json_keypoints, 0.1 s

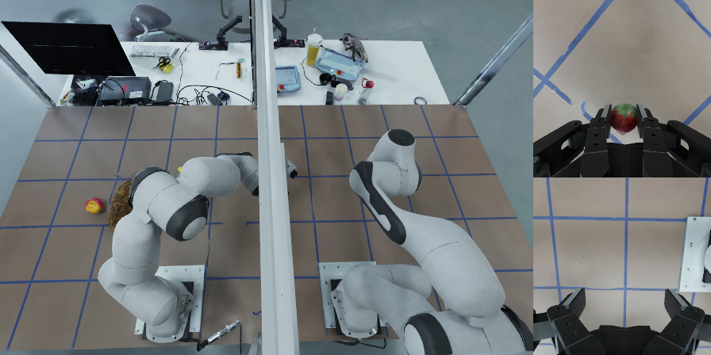R 329 -372 321, -1 -1 -100, -100 -1 1, 85. L 434 -70 95, 7 -7 -100, -74 -67 -1, 27. Camera -101 12 1244, 47 -3 -88, -2 -100 2
{"right": {"points": [331.0, -370.9, 440.6, 381.7, -371.1, 319.8, 276.7, -372.5, 321.4]}, "left": {"points": [426.0, -62.2, 214.9, 416.8, -86.1, 95.3, 451.8, -54.3, 95.6]}}

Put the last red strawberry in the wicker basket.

{"left": {"points": [417.3, 19.7, 246.1, 415.7, 3.1, 126.8, 430.7, 16.3, 126.5]}}
